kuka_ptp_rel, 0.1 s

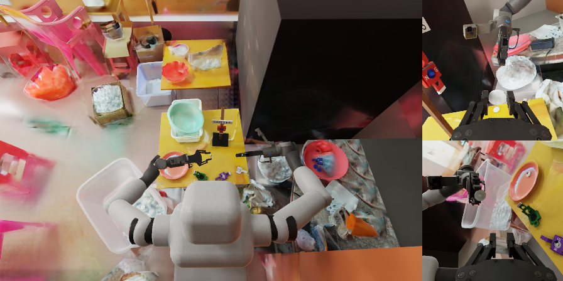R joints 45 49 -67 -62 72 39 69, 418 -154 253, 1 96 -27, 46 -24 -85, 16. L joints -31 40 63 -73 -36 -40 -41, 410 4 266, 16 -99 0, -93 -15 -34, 27. Camera -83 4 1414, 46 -1 -89, -2 -100 0

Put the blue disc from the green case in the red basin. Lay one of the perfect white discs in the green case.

R: PTP_REL {A1 -2.24, A2 -2.17, A3 1.25, A4 -0.13, A5 3.34, A6 -0.06, A7 -1.63}
L: GRIP(21.3)
